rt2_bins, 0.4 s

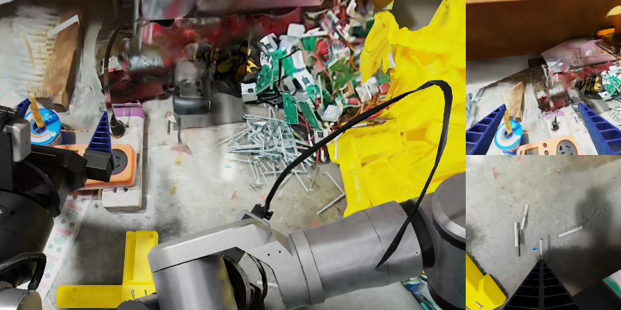R 245 7 38, 23 -12 -97, -47 -88 0, 2. L 445 227 192, 96 -13 -26, -14 -99 -2, 103. Camera 148 -2 835, 35 1 -94, 3 -100 0

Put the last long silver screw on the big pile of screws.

0 172 115 142 129 132 147 255 128 128 128 128 128 128 0
